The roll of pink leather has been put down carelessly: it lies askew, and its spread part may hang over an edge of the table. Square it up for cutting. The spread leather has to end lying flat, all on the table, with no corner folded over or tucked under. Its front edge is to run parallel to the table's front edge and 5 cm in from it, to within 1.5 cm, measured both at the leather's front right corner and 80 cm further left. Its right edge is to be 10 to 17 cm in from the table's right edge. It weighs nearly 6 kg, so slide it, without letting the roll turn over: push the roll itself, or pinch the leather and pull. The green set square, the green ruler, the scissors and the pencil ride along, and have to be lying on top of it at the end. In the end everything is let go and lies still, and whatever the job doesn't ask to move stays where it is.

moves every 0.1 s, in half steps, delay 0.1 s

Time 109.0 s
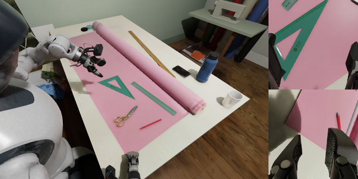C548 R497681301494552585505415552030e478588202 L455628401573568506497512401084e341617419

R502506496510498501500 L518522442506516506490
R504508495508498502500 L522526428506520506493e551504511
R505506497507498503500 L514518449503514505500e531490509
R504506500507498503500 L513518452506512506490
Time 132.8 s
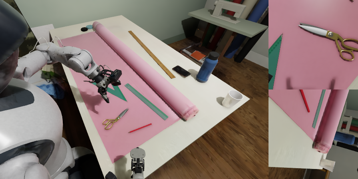C548 R502658293497539592503408539120e472565209 L473644368561576477465500406120e370610423

hold
hold
hold
hold
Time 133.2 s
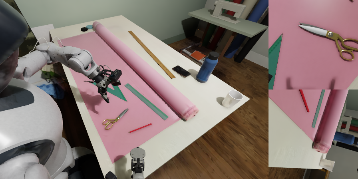C548 R502657293497539592503408539120e472565209 L473644368561576477465500406120e370610423

hold
hold
hold
hold
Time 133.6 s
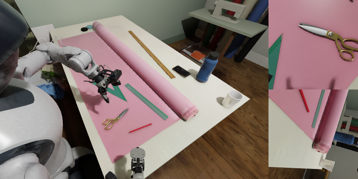C548 R502657293497539592503408539120e472565209 L473644368561576477465500406120e370610423

hold
hold
hold
